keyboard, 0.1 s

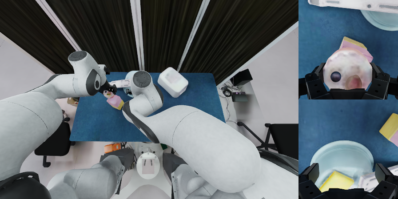R -77 663 301, -15 95 26, -98 -12 -13, 85. L -266 657 298, 3 100 -3, 100 -3 -1, 64. Camera 858, 0 93 36, 100 0 0

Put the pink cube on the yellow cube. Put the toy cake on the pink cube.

R> d13 f1 e4 j2 L> d1 f4 s1 x40
